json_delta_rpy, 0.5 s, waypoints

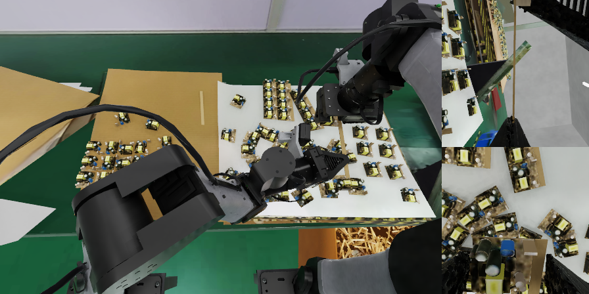R 333 -278 134, 25 -5 -97, -8 -100 3, 59. L 240 -288 110, 25 -97 4, -16 0 99, 2. Camera 45 -18 523, 49 -2 -87, -3 -100 1

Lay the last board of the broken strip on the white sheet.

{"right": {"position": {"x": -0.1, "y": 7.4, "z": 11.1}, "rotation": {"roll": 0.9, "pitch": -2.3, "yaw": -0.3}}, "left": {"position": {"x": 0.0, "y": 0.0, "z": 0.1}, "rotation": {"roll": -0.1, "pitch": -0.1, "yaw": -0.1}, "grip": 0.00}}
